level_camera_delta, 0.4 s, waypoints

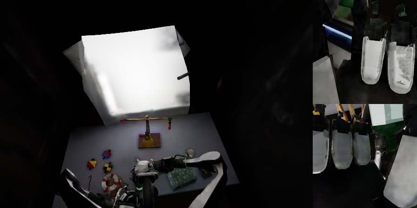R -133 1113 298, -33 38 -86, 93 -1 -36, 46, tips 43 102 67, 45 31 75, 27 72 3, 40 72 -13, 54 69 -27. L -159 1162 250, 35 70 62, 87 -1 -49, 18, tips 30 -84 65, 28 -40 68, 28 -67 7, 43 -64 -4, 59 -60 -15. Camera 1175, -2 76 65, 100 3 0

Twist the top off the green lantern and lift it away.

R498488501501500500480 L500500500500500500482t500500500
